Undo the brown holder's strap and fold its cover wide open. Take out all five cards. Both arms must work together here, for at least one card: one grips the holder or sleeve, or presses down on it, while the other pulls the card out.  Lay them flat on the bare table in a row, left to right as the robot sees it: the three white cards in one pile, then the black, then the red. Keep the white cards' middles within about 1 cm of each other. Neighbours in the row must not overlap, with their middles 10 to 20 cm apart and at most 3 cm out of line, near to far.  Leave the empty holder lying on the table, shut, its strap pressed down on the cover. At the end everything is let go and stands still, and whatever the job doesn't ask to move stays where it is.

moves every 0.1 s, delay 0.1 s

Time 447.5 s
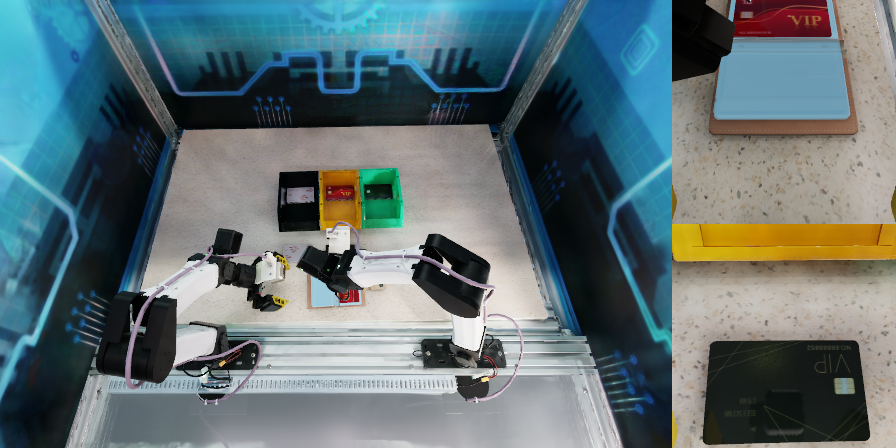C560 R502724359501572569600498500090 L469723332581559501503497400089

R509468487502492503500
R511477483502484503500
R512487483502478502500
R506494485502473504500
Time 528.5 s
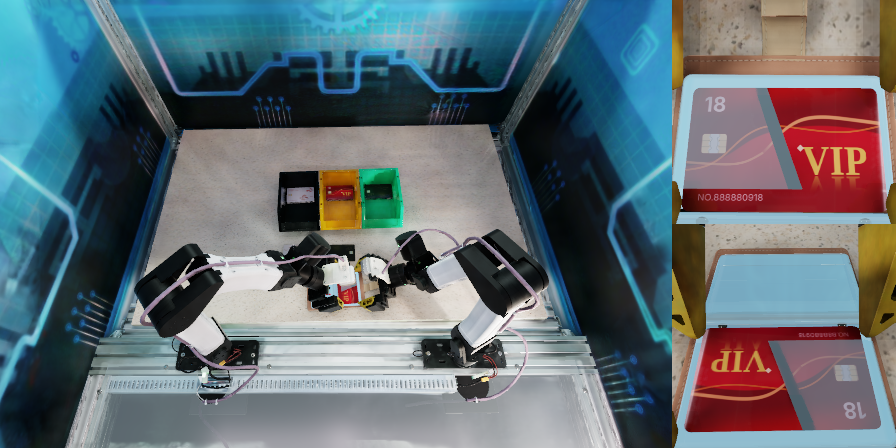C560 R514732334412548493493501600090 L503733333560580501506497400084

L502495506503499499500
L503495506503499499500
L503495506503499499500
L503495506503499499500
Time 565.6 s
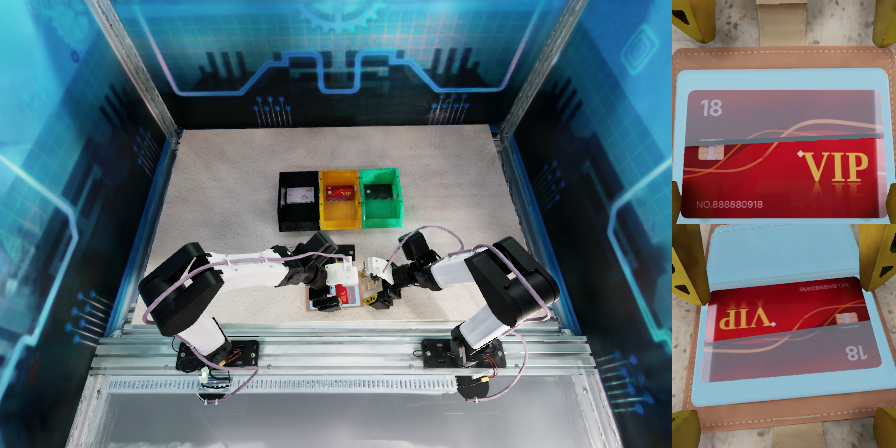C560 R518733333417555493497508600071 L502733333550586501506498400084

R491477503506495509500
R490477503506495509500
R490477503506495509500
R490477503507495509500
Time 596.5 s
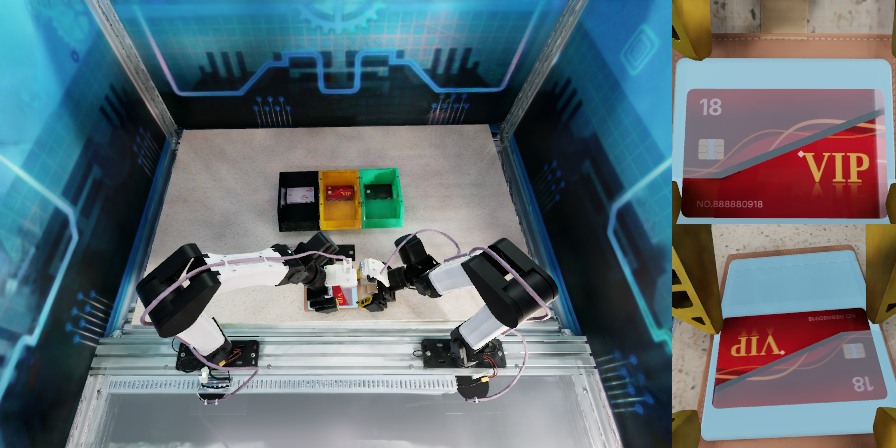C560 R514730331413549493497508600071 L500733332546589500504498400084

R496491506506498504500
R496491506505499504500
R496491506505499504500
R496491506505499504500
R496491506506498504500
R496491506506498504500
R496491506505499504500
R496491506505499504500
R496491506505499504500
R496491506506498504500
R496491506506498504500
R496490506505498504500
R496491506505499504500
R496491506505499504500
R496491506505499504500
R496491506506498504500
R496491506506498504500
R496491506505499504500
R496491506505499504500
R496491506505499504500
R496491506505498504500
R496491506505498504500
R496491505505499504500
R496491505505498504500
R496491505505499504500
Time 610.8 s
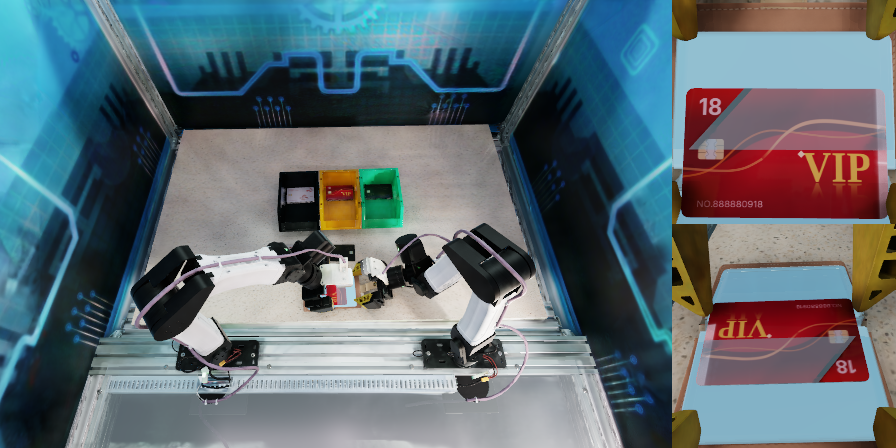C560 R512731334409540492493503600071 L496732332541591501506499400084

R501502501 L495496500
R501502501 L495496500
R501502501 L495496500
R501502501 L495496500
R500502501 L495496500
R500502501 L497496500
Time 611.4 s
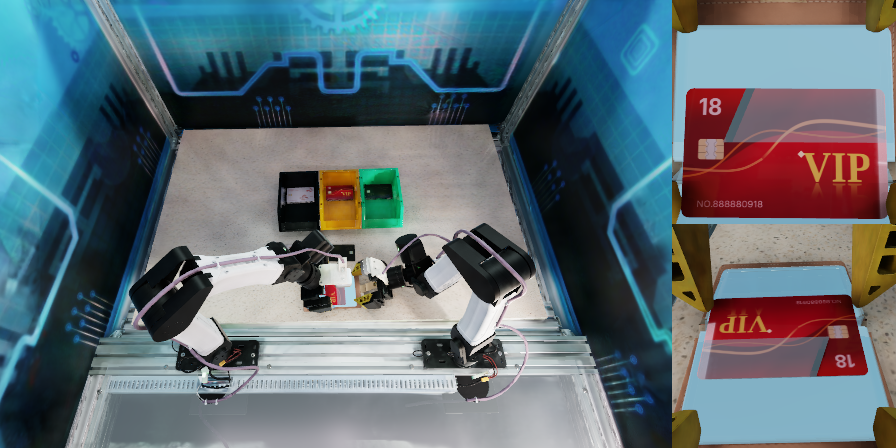C560 R512731334409540492493503600071 L495731332540591501506498400084

R501502501 L499497500
R501502501 L501498501
R500502501 L501498500
R500502501 L501498501
R500502501 L501498501
R501502501 L501498501
R501502501 L501498500
R500502501 L501498500
R501502501 L501498500
R501502501 L502498501
R500502501 L502498500
R500502501 L501498500
R500502501 L502498501
R501502501 L502498501
R501502501 L502498501
R500502501 L502498500
R500502501 L502498500
R501502501 L500499500
R501502501 L497499500
R500502501 L495499500
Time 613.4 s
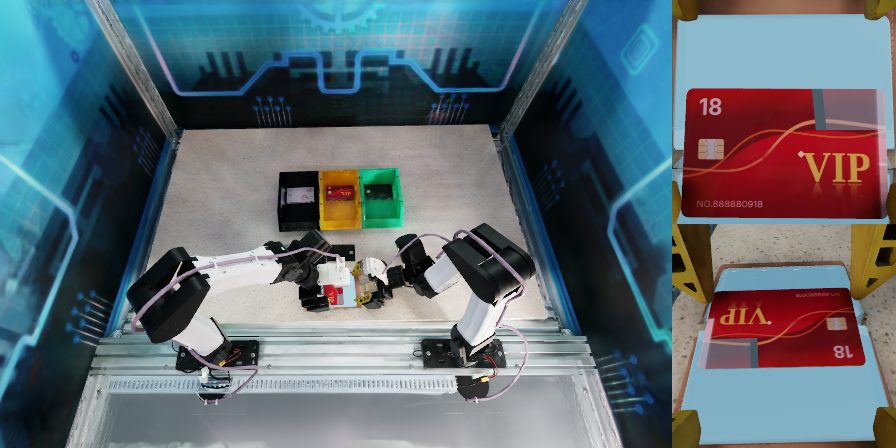C560 R512731334409540492493503600071 L494731332540591501506498400084

R500502501 L493498500
R501502501 L495499500
R501502501 L495499500
R500502501 L494499501
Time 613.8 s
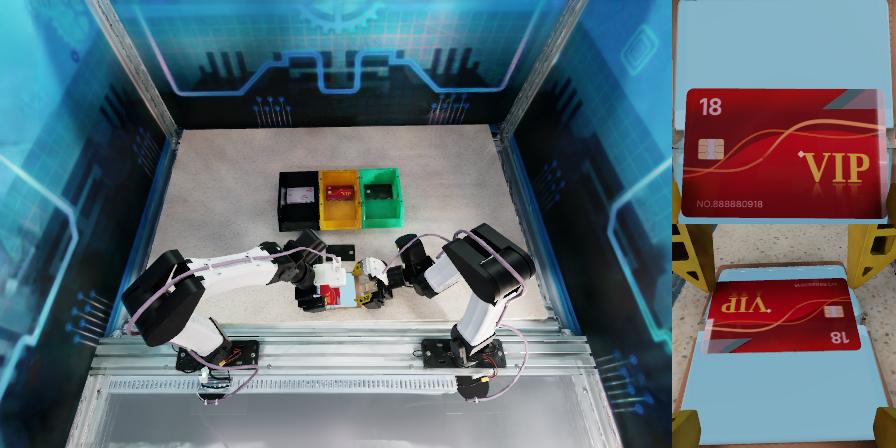C560 R512731334409540492493503600071 L492731332541591501506498400084

R500502501 L496499501
R501502501 L495499501
R501502501 L495499501
R501502501 L495499501
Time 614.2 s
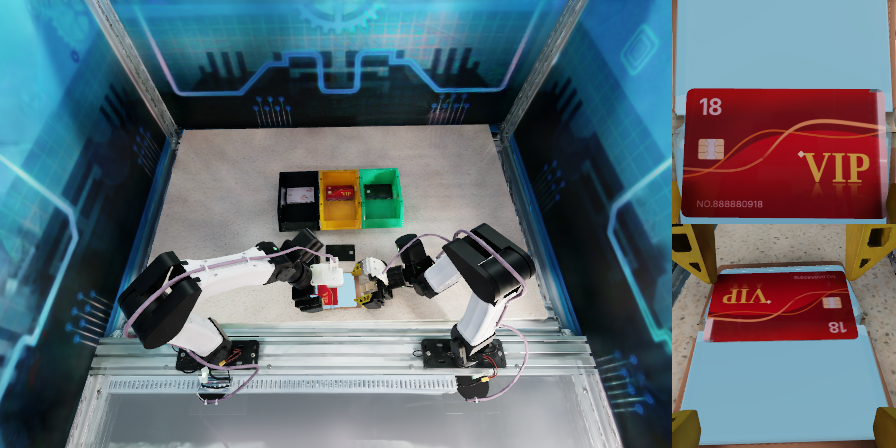C560 R512731334409540492493503600071 L490731331541591500505498400084

R500502501 L495499501
R500502501 L493501500
R501502501 L493504499
R500502501 L491506498
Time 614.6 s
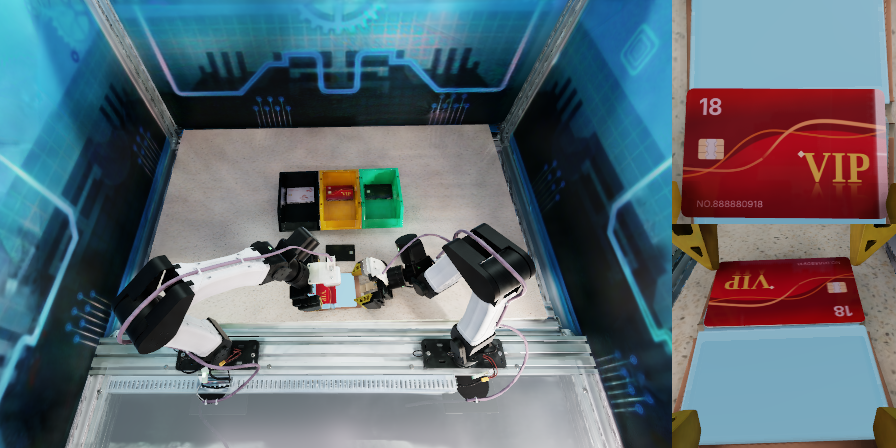C560 R512731334409540492493503600071 L489729332543590502505499400084

R500502501 L491506498
R501502501 L491506498499499502500
R501502501 L493505498499499502500
R500502501 L495506498498499503500
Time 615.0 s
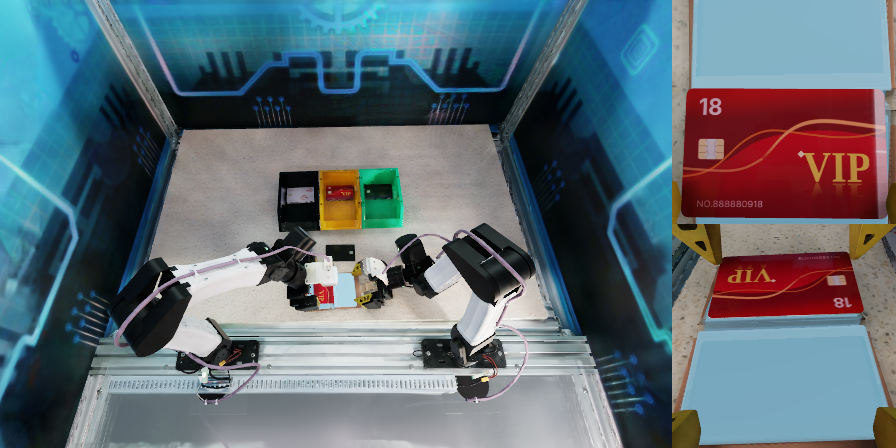C560 R512731334409540492493503600071 L487729332543590502505500400084

R500502501 L496506498498499503500
R501502501 L496506498498499503500
R501502501 L496506499498499503500
R501502501 L496506499498499503500
R500502501 L497506499499499502500
R500502501 L497506499499499502500
R501502501 L497506499499499502500
R501502501 L497505499499499502500
R500502501 L497505499499499502500
R500502501 L497505499
R501502501 L497505499
R500502501 L497505499499499502500
R500502501 L497505500
R501502501 L498505500
R501502501 L498504500
R500502501 L498504500
R500502501 L498504500
R501502501 L498504500
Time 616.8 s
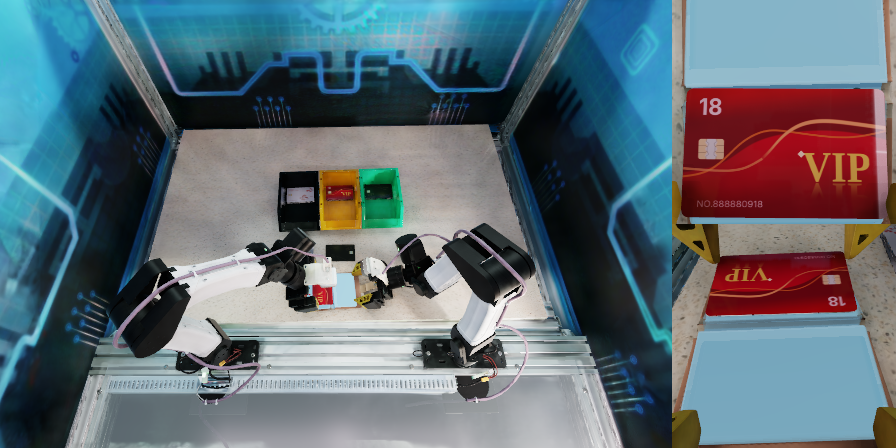C560 R512731334409540492493503600071 L487729331542591501505499400084

R501502501 L498504500
R500502501 L499503501
R500502501 L499503501
R501502501 L499503501
R501492501 L499503501
R502482501 L499503501
R503469501 L499498501
R502458503 L499493501
R512456509504503502500 L499489501
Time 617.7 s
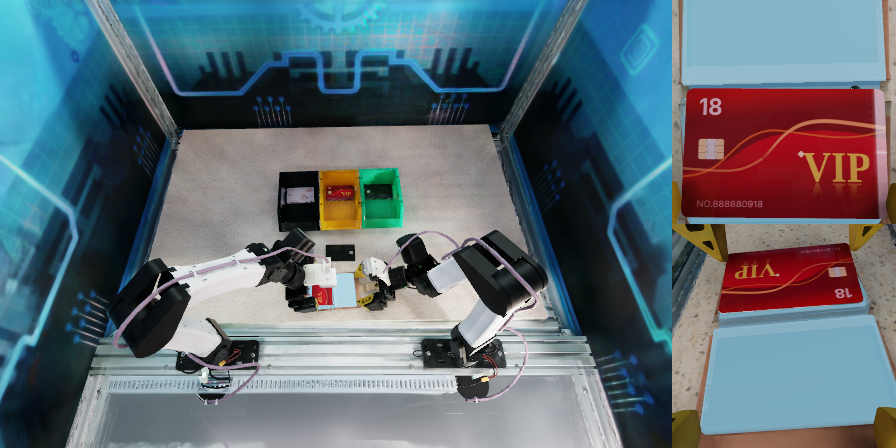C560 R514726332411544492496509599071 L486730331541591500505498400084

R524460513505505501500 L500484502
R522472509504504501500 L503482505
R525477506504504499500 L505479507
R528479506505505498500 L505478507502499498500
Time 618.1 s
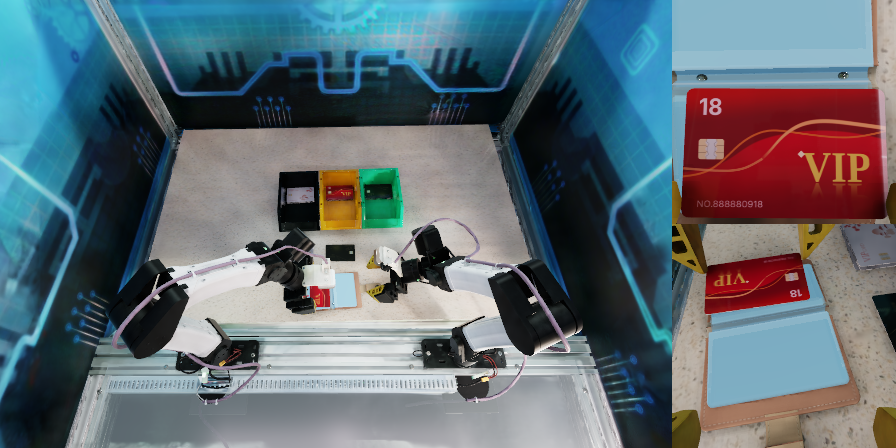C560 R522722334412548498505513599071 L485728330540592499505497400084

R528477509507506498500 L505479506
R531477512509507497500 L511478510503496498500
R533480511508508495500 L518478513503493498500
R531482511508508495500 L520478514503492498500
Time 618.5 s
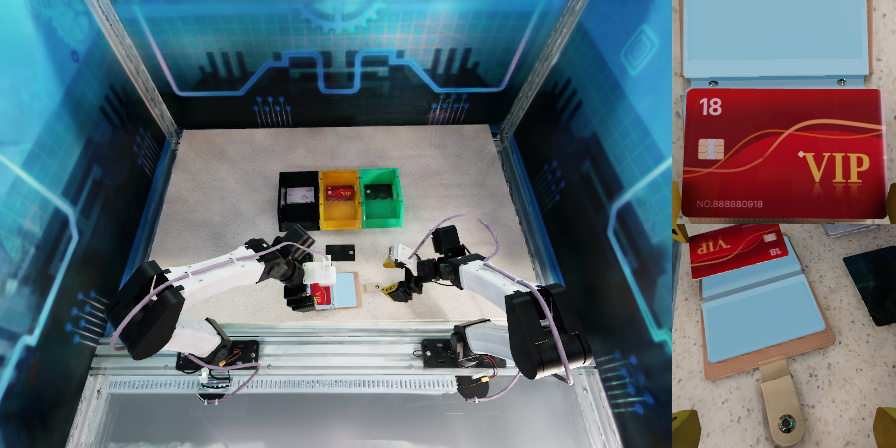C560 R534720337416554509520515597071 L487725331541591500507497400084

R533482511509508494500 L522483516503487499500
R535482511508508493500 L522490514502483500500
R532482512509507494500 L520495514502482500500
R533483512509507493500 L523493518503480499500
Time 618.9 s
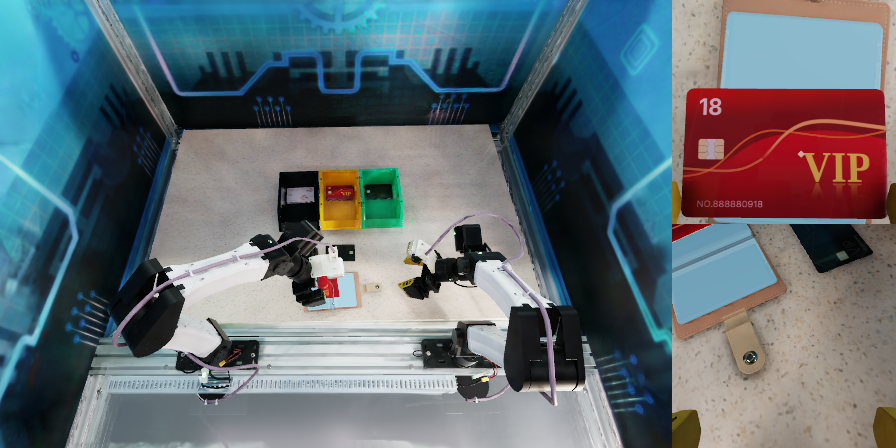C560 R547719339424562520536515592071 L492723333539592505520496402084

R536484512509507492500 L527490523505478497500
R534484513509507492500 L528488523506480496500
R531484513510506492500 L531488524507477495500
R529486511509505492500 L533489526507475495500
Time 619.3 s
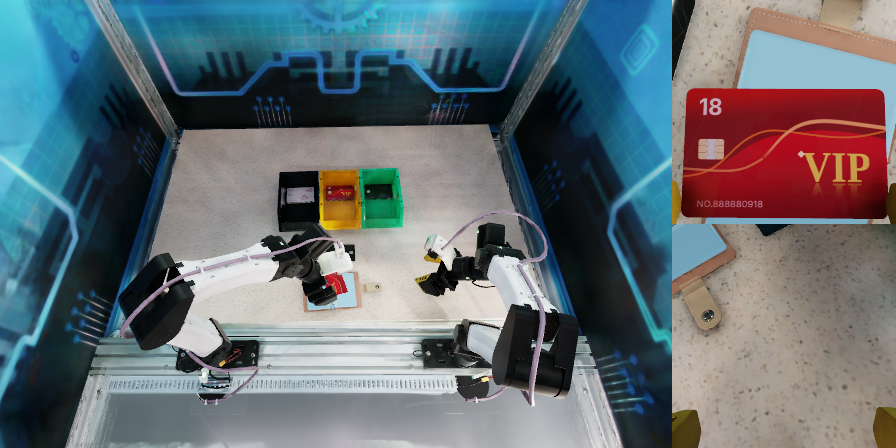C560 R559718341432567528548513586071 L497723336537592512537497407084

R528486512509505492500 L537489528508472495500
R526485514510504492500 L538489529508470495500
R520486513510502493500 L537489530508469494500
R517487512509501494500 L536489530508468494500
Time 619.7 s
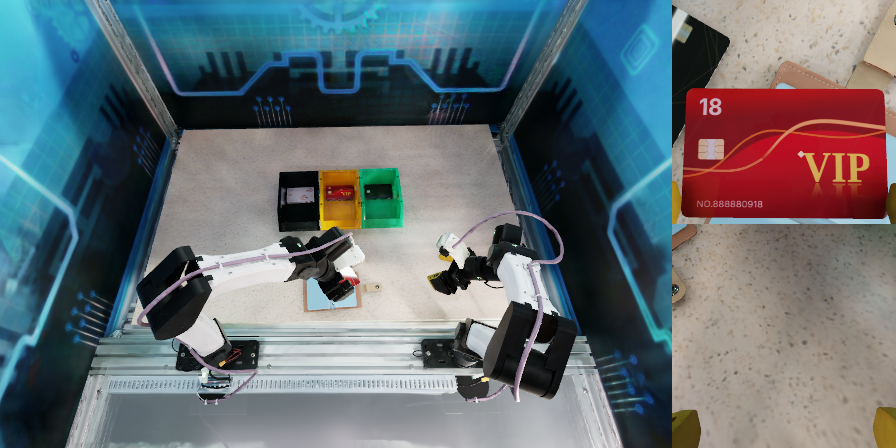C560 R566717342438571533556510582071 L506724340533592523558500419084

R513488512509500495500 L535490529508468494500
R512488512509500496500 L535491528509468495500
R509488512509499496500 L534492527508469495500
R508487512509499496500 L531494526508468496500
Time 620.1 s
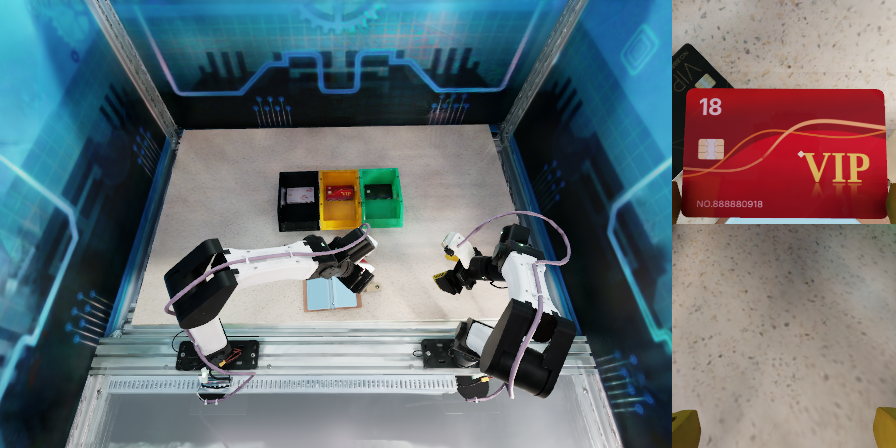C560 R569717342441573534558510581071 L517723346528590535578500437084

R506487513510498497500 L527496524507468497500
R505487513510498497500 L524499522507468498500
R504487512510498498500 L522500520506469499500
R503487512510498498500 L521502519506469499500
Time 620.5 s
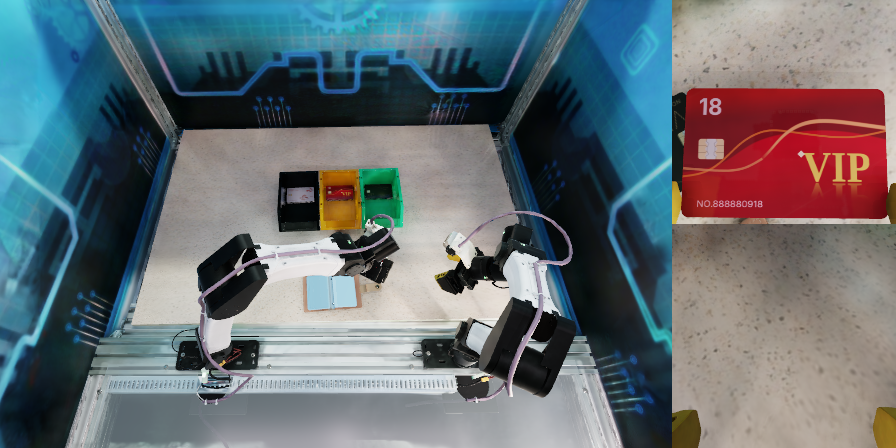C560 R569717342441574534558509581071 L527725352520588543592499460084

R503487512510498498500 L518503518506470500500
R503487513510498498500 L514505515506473501500
R503487513510498498500 L509505512506476502500
R503487513510498498500 L504506509506480502500
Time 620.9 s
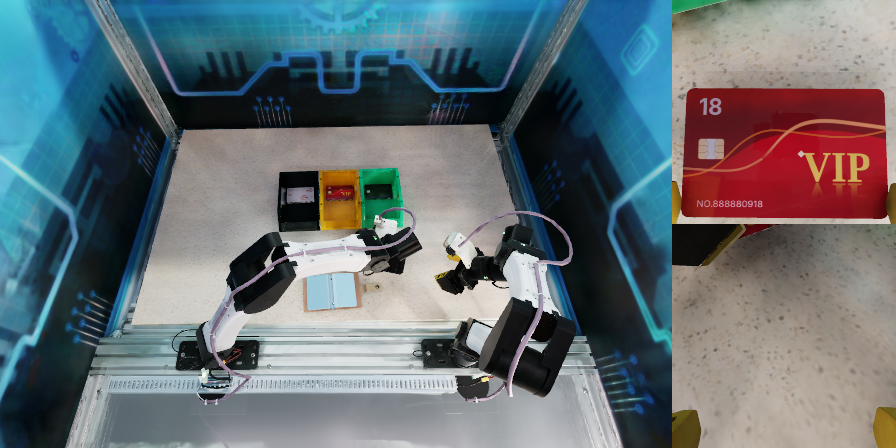C560 R570717342441574534558509581071 L534727356511587548598497483084

R503487512510498498500 L501506507506483502500
R503487513510498498500 L500506506506485503500
R502488512509498498500 L502505506506487502500
R502489511508499498500 L502503505506489502500
